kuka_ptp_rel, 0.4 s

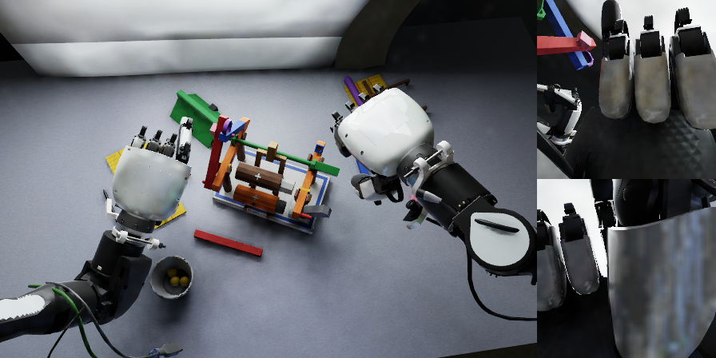R joints -23 -51 38 -114 -31 46, 428 -92 171, 14 36 -92, -91 -31 -26, 26, tips 22 100 80, 27 51 86, 23 74 8, 40 72 -2, 58 70 -13. L joints 63 -73 69 -15 -88 94, 490 165 113, 59 -52 -62, 57 -27 78, 90, tips 30 -133 70, 34 -18 82, 15 -76 6, 30 -74 -6, 46 -72 -18. Camera 166 40 744, 40 -2 -92, -6 -100 0

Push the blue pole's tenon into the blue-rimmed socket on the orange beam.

R: PTP_REL {A1 3.76, A2 -0.76, A3 7.24, A4 -0.37, A5 18.09, A6 -10.81}
R: GRIP(32.4)
L: GRIP(96.0)
